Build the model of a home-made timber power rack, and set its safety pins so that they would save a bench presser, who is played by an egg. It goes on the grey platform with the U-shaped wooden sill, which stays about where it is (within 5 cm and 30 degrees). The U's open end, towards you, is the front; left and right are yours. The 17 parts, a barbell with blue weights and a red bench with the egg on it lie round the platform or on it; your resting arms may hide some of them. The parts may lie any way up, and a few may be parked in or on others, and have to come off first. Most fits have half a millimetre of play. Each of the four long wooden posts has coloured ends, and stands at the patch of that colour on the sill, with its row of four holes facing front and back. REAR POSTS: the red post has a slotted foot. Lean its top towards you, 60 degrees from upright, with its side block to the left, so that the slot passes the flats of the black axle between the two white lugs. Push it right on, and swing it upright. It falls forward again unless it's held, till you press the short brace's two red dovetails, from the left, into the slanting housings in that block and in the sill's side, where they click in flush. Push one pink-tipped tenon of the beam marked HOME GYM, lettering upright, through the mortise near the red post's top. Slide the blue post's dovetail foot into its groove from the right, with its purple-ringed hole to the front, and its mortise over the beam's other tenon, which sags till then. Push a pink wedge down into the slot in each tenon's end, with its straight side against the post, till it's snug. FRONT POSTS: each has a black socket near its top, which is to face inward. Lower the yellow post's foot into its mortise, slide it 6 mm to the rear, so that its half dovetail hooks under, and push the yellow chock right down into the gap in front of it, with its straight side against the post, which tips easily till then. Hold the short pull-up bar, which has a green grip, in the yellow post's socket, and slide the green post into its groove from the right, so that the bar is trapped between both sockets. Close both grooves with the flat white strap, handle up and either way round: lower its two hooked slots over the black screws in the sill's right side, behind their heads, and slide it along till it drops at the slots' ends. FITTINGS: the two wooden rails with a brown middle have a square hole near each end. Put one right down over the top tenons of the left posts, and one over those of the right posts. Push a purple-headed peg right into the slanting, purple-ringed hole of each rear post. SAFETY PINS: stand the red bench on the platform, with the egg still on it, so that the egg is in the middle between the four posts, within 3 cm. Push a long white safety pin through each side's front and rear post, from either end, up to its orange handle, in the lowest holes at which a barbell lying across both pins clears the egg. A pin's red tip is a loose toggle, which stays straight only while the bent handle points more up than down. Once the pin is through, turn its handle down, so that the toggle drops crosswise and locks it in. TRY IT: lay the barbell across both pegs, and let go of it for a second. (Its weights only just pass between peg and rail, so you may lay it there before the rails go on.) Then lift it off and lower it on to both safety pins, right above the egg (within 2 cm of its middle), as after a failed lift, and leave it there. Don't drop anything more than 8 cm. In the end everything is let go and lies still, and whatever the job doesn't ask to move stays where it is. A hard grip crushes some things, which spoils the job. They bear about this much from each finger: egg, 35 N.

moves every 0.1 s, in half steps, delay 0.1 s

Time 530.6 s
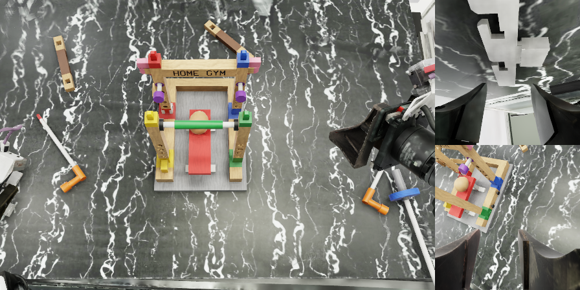C570 R553641311452546574587536535047 L384699277500596471592488462052

L496508504
L496508504
L496508504
L498506502
hold
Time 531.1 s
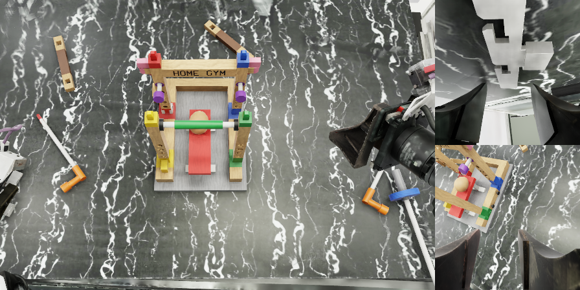C570 R553641311452546574587536535047 L384700277500596471592489462052

hold
hold
L500498500502500500460
L500498500502500500460
L500498500500500500468
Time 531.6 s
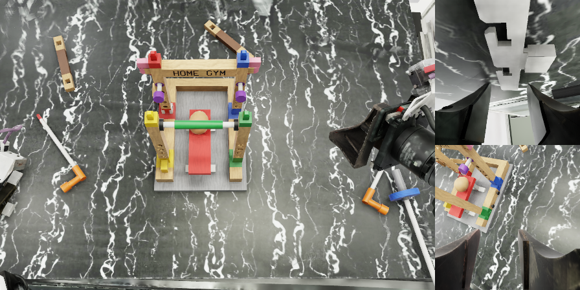C570 R553641311452546574587536535047 L384701277499596472592489462022

L500498502500500500488
L500498502500500500488
L500498502500500500488
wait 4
R477482511495500514500 L500476500
R455464522489500529500 L500456500
R436446533484500541500 L519442515506502498490
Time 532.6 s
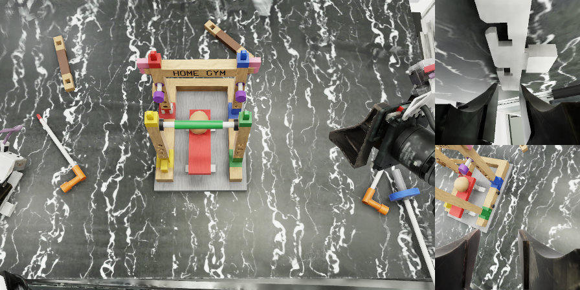C570 R553641312451547573586539533047 L384700277500596471592488462022

R424428538484500549500 L536436532512504495490
R430428532486500547500 L556444545518504491490
R437434525486500545500 L577456552521502485490
R443440521486500541500 L587464556525498479490
R455452514490500531500 L570472544521494481490
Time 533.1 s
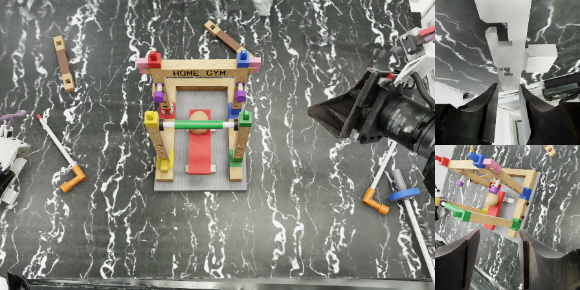C570 R541632318440541569574562527047 L391691284501598479589490456022

R455452512489498529500 L571468548523492481490
R453450512487498529500 L575466552525492479490
R447446517486496533500 L585460562531494476490
R455454512489496527500 L573464554527494479490
R454456510489496527500 L573460554527494477490
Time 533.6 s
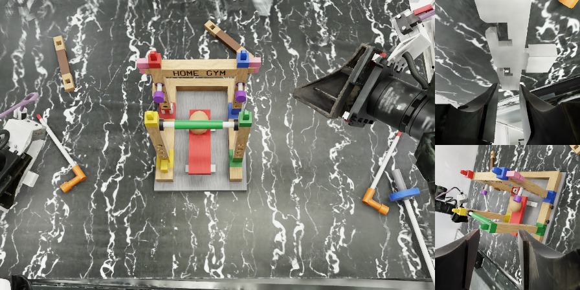C570 R534627321434537566563575521047 L403687292509599492588488454022

R454454508487496527500 L575456554527494475490
R448446511486496531500 L585450562531494472490
R456452508489496527500 L573454552527496477490
R456454508487496527500 L575450552529496475490
R454454506485496527500 L577446554529496473490
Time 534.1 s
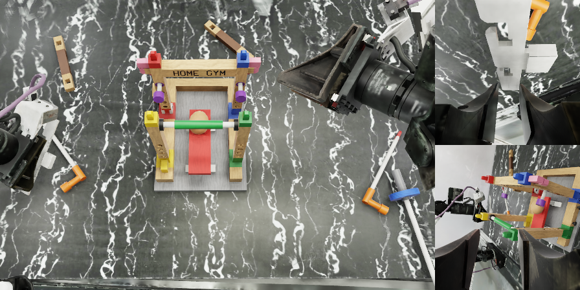C570 R528622323429533562552584515047 L413681299519598503587485452022

R446448509483494529500 L587438560532496468490
R456456506487494523500 L575444554529498473490
R456456504485494523500 L575440556531498470490
R456454504483494525500 L577436556531498470490
R448450505481494527500 L587428562534500466490
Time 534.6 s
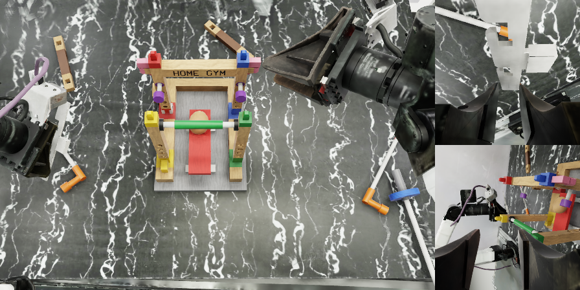C570 R521617325424530558541591507047 L423674304529595513585481451022

R456458502485494523500 L575434556533500470490
R456460502485494523500 L577428556532502468490
R456456502483494523500 L579424554532502468490
R450452503481492525500 L587414558534504466490
R458458502485492521500 L577422552532504468490
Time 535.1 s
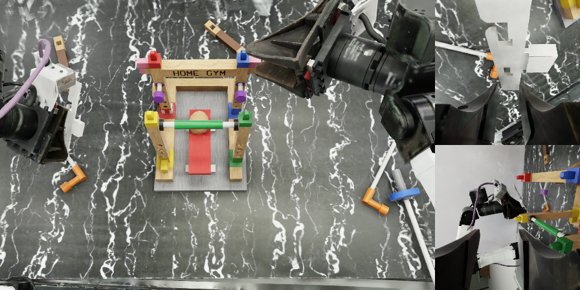C570 R513612327419526552529596497047 L435666310540589524582477447022

R458460500483492523500 L577416550532504468490
R456460500481492523500 L579412550532506466490
R448454501477492525500 L589404552536508464490
R456458498483492521500 L576412546532508468490
R452460500483492519500 L576408544534508468490
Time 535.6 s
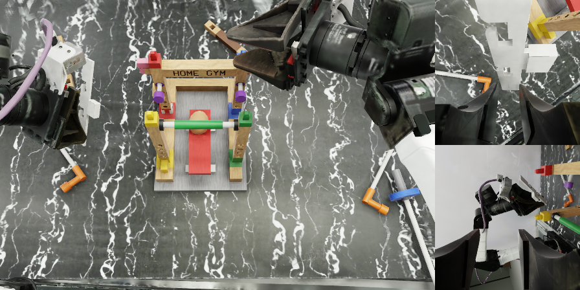C570 R506608328414522546518597486047 L445656316551580532577474442022

R446464503481492519500 L578404542534508466490
R434462507479492521500 L588394544536510464490
R444470505483494517500 L576402538534510468490
R466476502489496513500 L578396540536510468490
R486476501496500508500 L580394538536510466490
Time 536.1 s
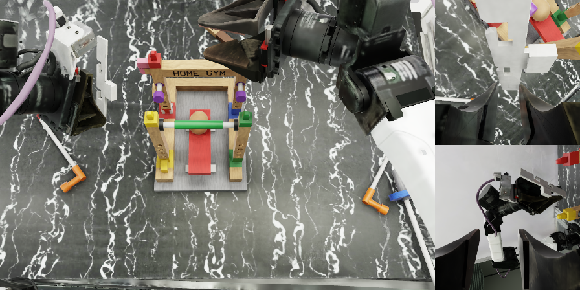C570 R497606329411520540510596475047 L455647320560570539573473437022

R492476498 L588386540538512464490
R494478498 L578396534534512468490
R494478498 L578392534536512468490
R494480498 L582394534536512466490
R496482498 L588392536536512466490
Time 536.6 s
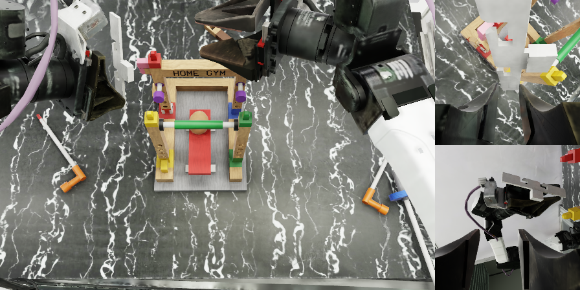C570 R497604329411519541508596474047 L466637324568559544568473431022

R496488498 L580400532534512468490
R496496498 L574406532533510470490
L568418531529510473490
L564424529527508475490
L559428527525508477490
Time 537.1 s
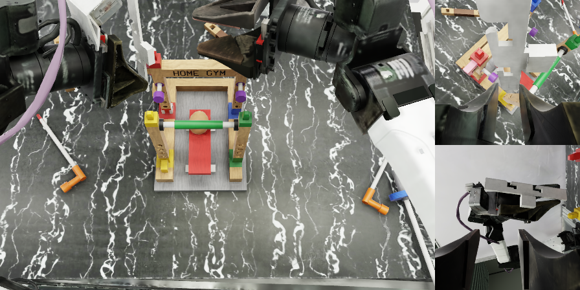C570 R496602329410517540507597475047 L476629327575547547562474426022

L551430525525508477490
L545430524523506479490
L541434522523506481490
L539436520521506481490
L539438518523506483490
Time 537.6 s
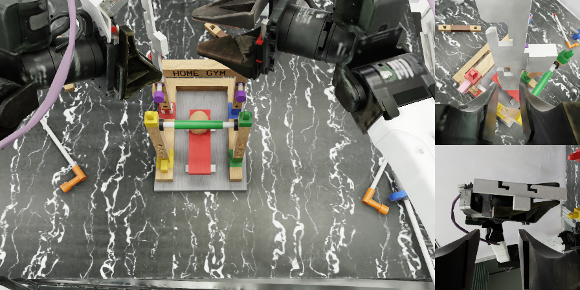C570 R496602329410517541507597475047 L481626329578541548560474424022

L537438518521504483490
L535442516521504483490
L529444517519504485490
L523448517519502487490
L519452515517502487490
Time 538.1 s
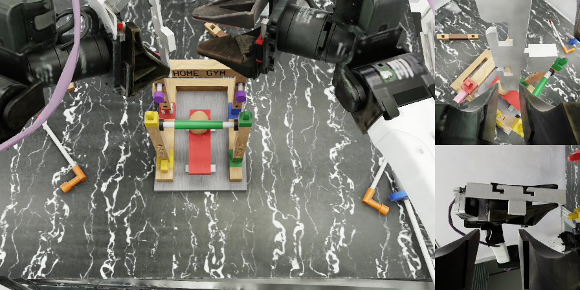C570 R496602329410517541507597475047 L483624329579538548559474423022

L519452515517502487490
L519452515515502487490
L519456513515502489490
L514464509514502491490
L508476506510502494490
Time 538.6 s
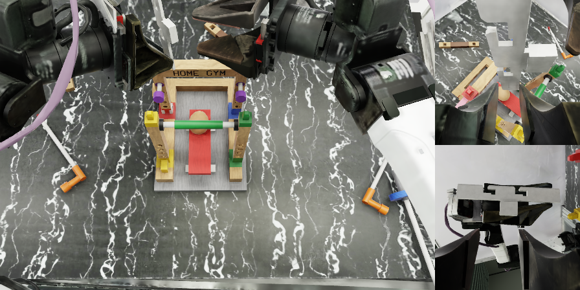C570 R496602329410517541507597475047 L485619331581532549557476422022

L502488504
L500496500
hold
L498504498
L498504496
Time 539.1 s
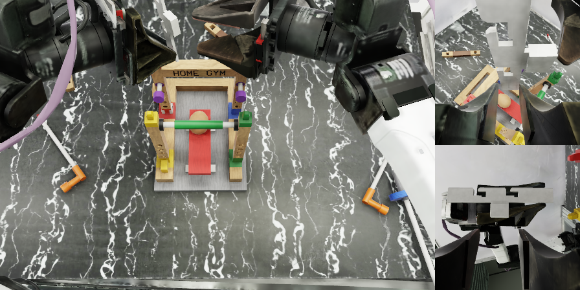C570 R496602329410517541507597475047 L486617332581529550557477421022

L498504496
L498504496
L498504498
L498504498
L498504498
L498504498
R490500505500502498500 L498504498
R479500511502502498500 L498504498
R471500516502504496500 L500504498
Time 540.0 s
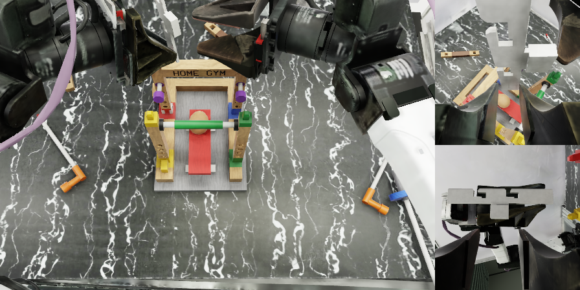C570 R495601329411517542507597477047 L486617332582529549556477421022

R467506518 L500504498
R475516519 L500504498
R481522521496504496500 L498504498
R483520519 L498504498
R483516517
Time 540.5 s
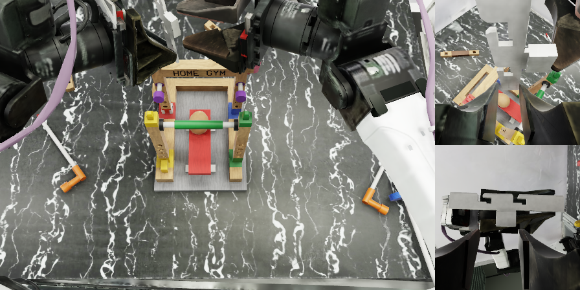C570 R491601331411517543508597478047 L486618331582530549556477421022

R481514515
R479512517
R481512517
R485510515
R491510510
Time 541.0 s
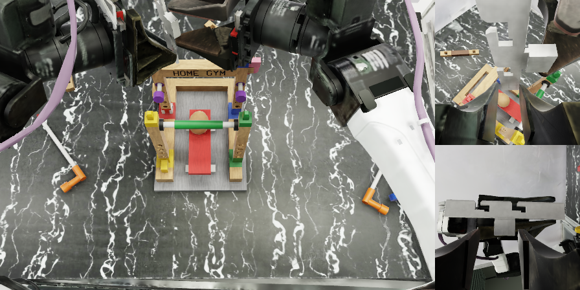C570 R488603332412518543509597477047 L486618331582530549556477421022

R492508508
R492506508
R492506508
R494506506
R496504504
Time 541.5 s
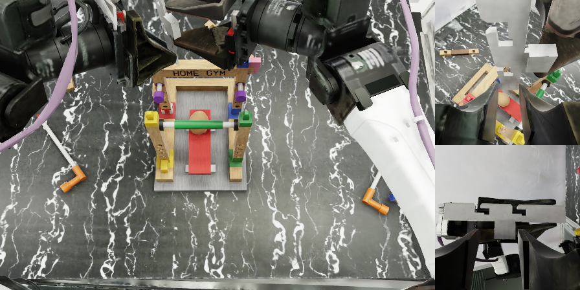C570 R488603333412519543509597477047 L486618331582530549556477421022

hold
hold
hold
R500498500500500500467
R500498500500500500467
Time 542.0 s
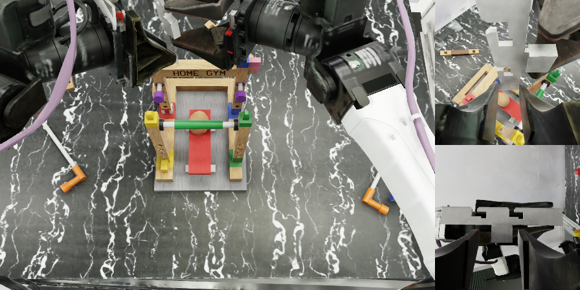C570 R487604333412519543509597476038 L486618331582530549556477421022

R500500500500498500476
R502496500502500500489 L500504502
R502498500502500500489 L500504502
R502498500502500500489 L500504502
L500504502
L500504500
hold
L500504500
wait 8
L500500502500500500514
L502498502500500500511
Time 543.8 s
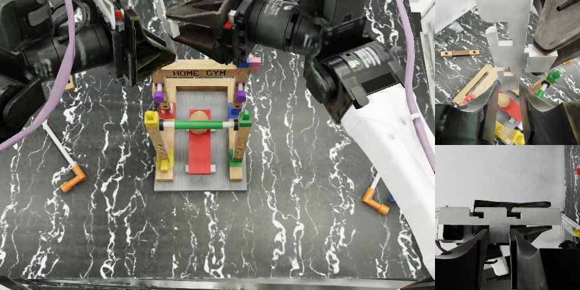C570 R487604333412519543509597476025 L486617331582529550556477421022

L502498504500500500510
L502494506
L504490506
L504488508506500498500
L492484502506500498500
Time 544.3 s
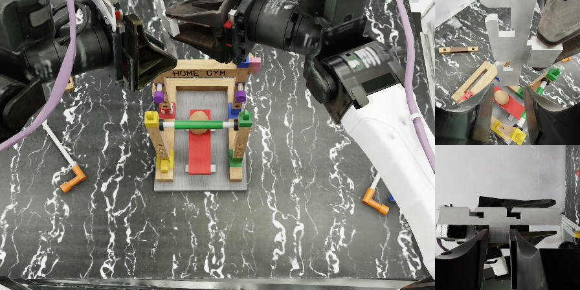C570 R487603333412518543509597478025 L485619331581531549557476421033

L480480497506500498500
L469476490506500498500
L463474480506502498500
L454470468506502498500
L452474460
R523492483490504497490 L438498463500496500500
R544480468482510493490 L428522470494490502500
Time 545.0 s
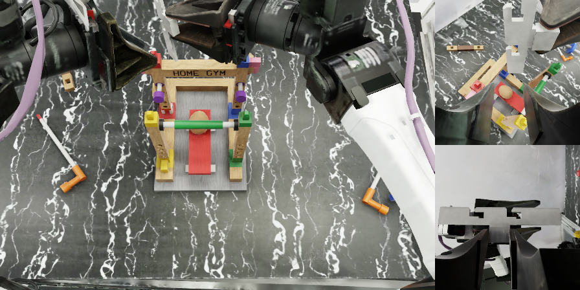C570 R488604332412520543510596475025 L475615328580530553560477423033

R560470453476512491490 L425538476490486505500
R569464448476516491490 L425546478488482505500
R569468448474518493490 L429550476488482505500
R564488453470518492490 L427554474488480505500
R549506469470514492490 L445538479492486504500
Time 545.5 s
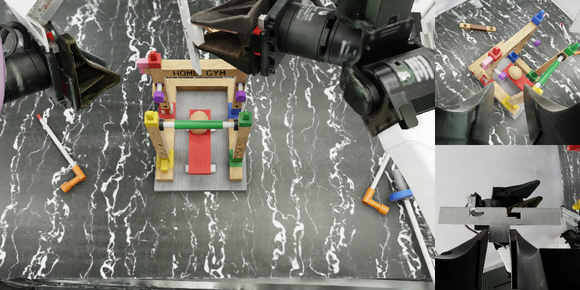C570 R498597324416527546512593466025 L461624325572537559569473433033

R545516476468516492490 L445540479492484504500
R545522478466516492490 L445544477492482504500
R551522471462518492490 L432558471488478505500
R543512474470516496490 L445544479492480504500
R541512474470516496490 L445542477492480504500
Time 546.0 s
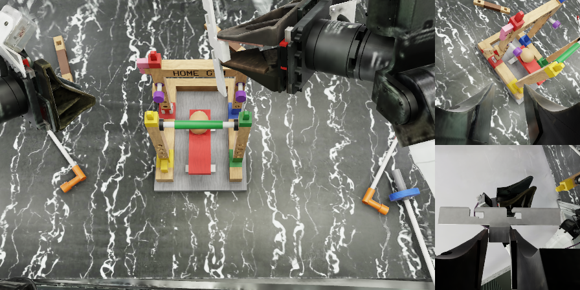C570 R506600320421540547513586450025 L450633320564542564577470444033

R539516474470518496490 L445548475492480504500
R543524476466520494490 L434562467488476505500
R537520482470518496490 L447550473490480505500
R543528480464520494490 L469528484494488504500
R549536477458522494490 L490512495
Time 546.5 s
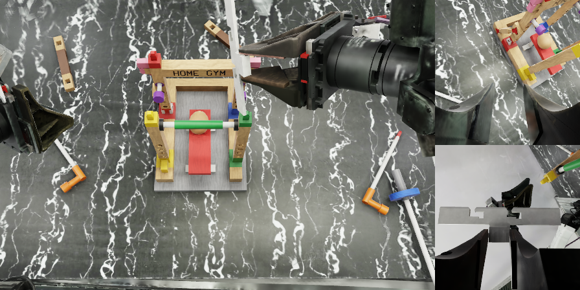C570 R511603316426549546512577438025 L441641316555547569583468455033

R557548477450526493490 L494508498
R561558475445528491490 L496508498
R557564479443528491490 L496506498
R555570483443528491490 L496506498
R552580491441528491490 L496506498
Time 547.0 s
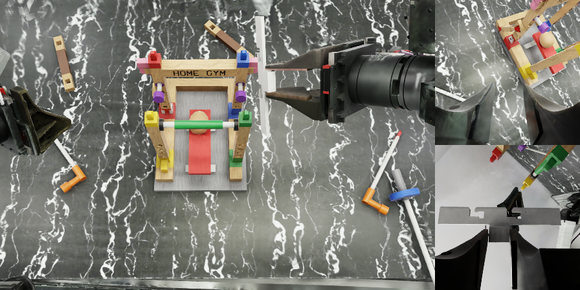C570 R521611313435563542506559419025 L440641316554548569584468456033

R550592499439528491490 L498506498
R546608508437526491490
R545618514437524491490
R537610510444520493490
R532612508448518495490
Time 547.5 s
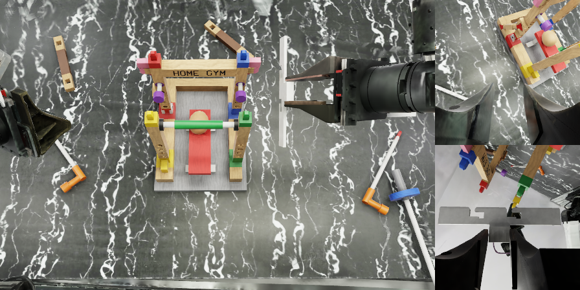C570 R529624315443575532497537407025 L440642315554548569584469456033

R528614509450516495490
R531618510450516495490
R527624517454514494490
R525628515456512494490
R521626515460510496490
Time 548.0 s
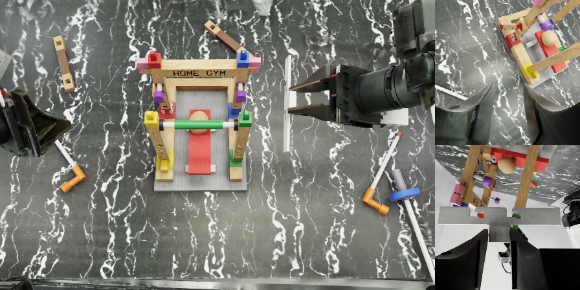C570 R533640319447582519493518402025 L440642315554548569584469456033

R514594509470508498490
R510592509474506497490
R506596508476504495490
R502612508474504495490
R502598502476504495490
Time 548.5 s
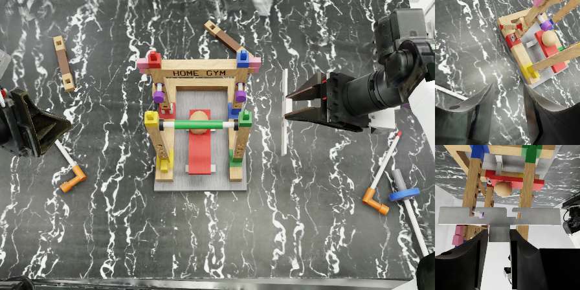C570 R535654323448584512492510401025 L440642315554548569584469456033

R498602498478502497490
R494598498482500497490
R492592496482500497490
R486596493480498497490
R482592491482498497490
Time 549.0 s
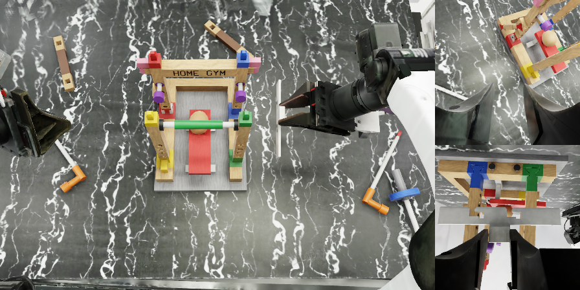C570 R533669326449586508493505400026 L440642315554548569584469456033

R479586489484498497490
R477582485484498497490
R475576483486498497490
R473572483486500497490
R481558481484502497490
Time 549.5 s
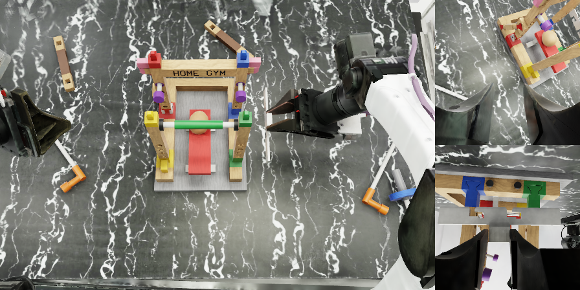C570 R529677327449586507498507400026 L440642315554548569584469456033

R481554481484504497490
R481552479482504497490
R483550477482504497490
R483548475482504497490
R485546475480504497490
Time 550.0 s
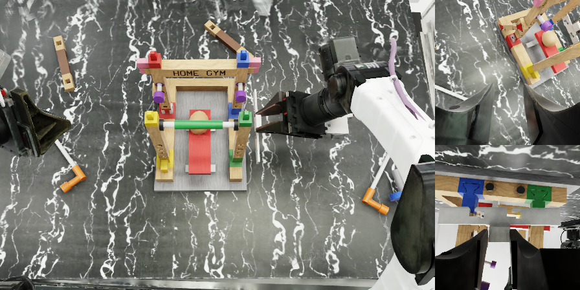C570 R525680327449586507500508400026 L440642315554548569584469456033

R489544475480506497490
R487542475480506497490
R487540475480506497490
R485540475480506497490
R491540472480506495490
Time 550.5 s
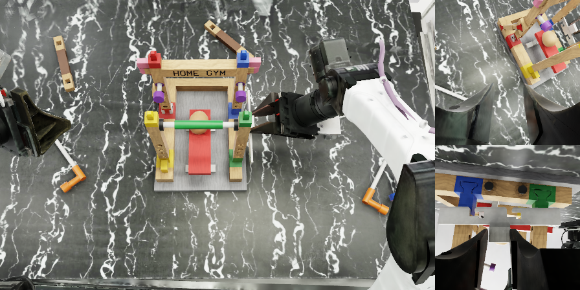C570 R521681328448585508500509400026 L440642315554548569584469456033

R497540472480506495490
R503540474480506495490
R507540474480506495490
R505538472480506495490
R507538472480506495490
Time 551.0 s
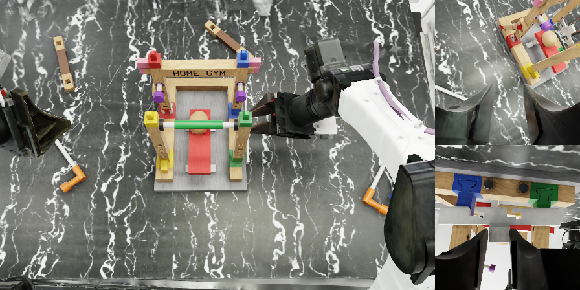C570 R520681327449586507499508400026 L440642315554548569584469456033

R505534474482504497490
R503524482486502497490
R501510488492500498490
R500500492
R500496494
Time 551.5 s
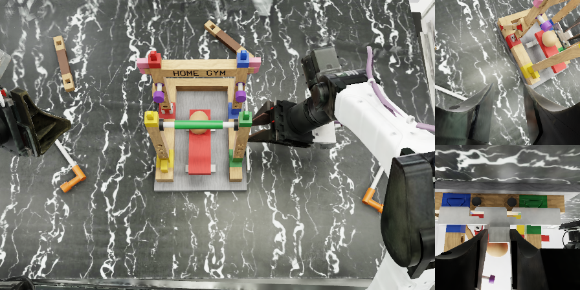C570 R521686324450587502497500400026 L440642315554548569584469456033

R500496498
R500496500
R500494500
R500494502
R500494502
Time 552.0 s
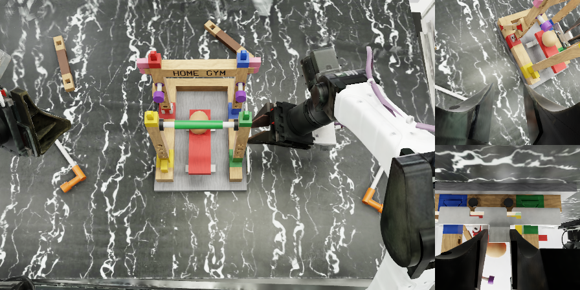C570 R521686324451587500498499400026 L440642315554548569584469456033

R500494504
R500494504
R500494504
R500496504
R494496502
R488496503502500498490
R484496503
R482496503
R488494507
R495494510
R499494510
R499494510
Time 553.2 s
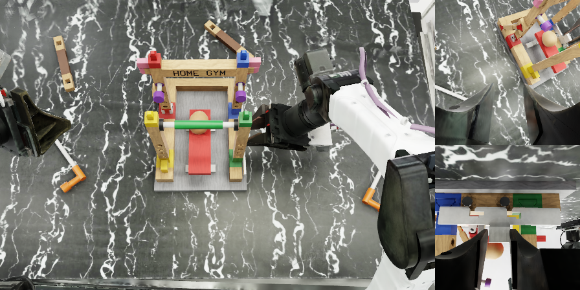C570 R519687323451587499499498400026 L440642315554548569584469456033

R499494510
R499494510
R499494510
R497492510
R497492510
R496494508
R498496506
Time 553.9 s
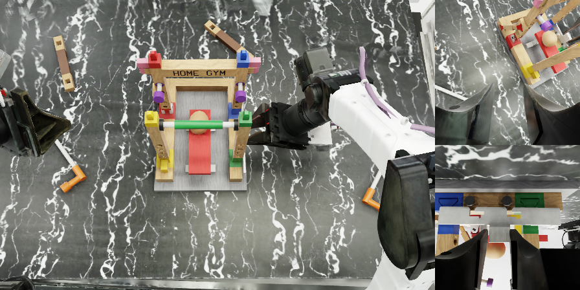C570 R519686324452588500498499400026 L440642315554548569584469456033

hold
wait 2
R500502500
R500506500
R500508500
R500512500
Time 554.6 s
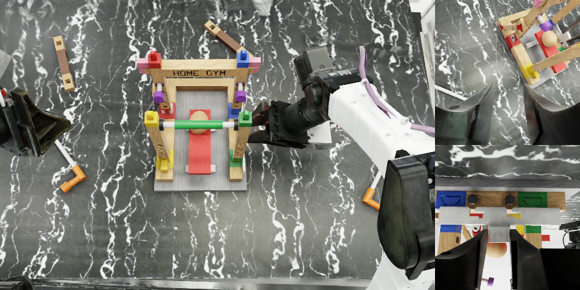C570 R519686324451587501498500400026 L440642315554548569584469456033

R502516498
R502518498
R502518496
R502520494
R502522492
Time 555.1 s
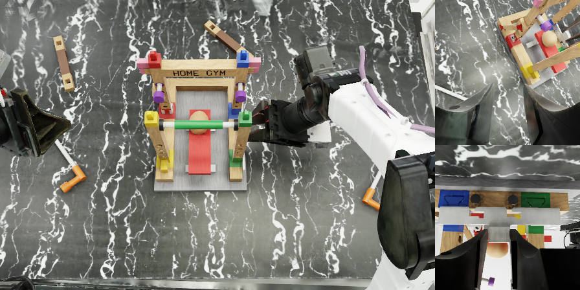C570 R519686325452587503497502400026 L440642315554548569584469456033

R504526492
R503526490
R503526490
R503526488494500500490
R503526488494500500490
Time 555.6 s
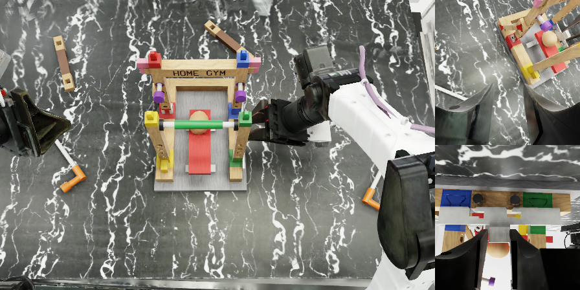C570 R519686326452587504497503400026 L440642315554548569584469456033

R503526488494500500490
R503526486494500500490
R503524486492500500490
R503518488492500498490
R501512490494500498490
R501512490494500498490
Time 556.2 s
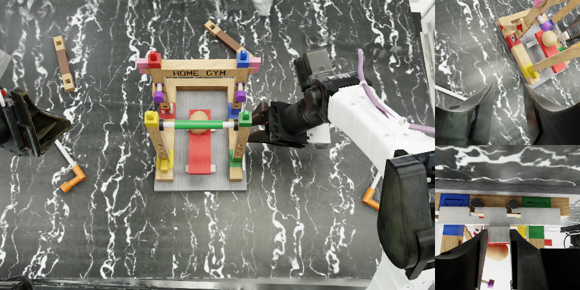C570 R519687325451587503497502400026 L440642315554548569584469456033

R501512490494500498490
R504512492494500498490
R504512492
R504512492
R504512492
R502512492
R502510492
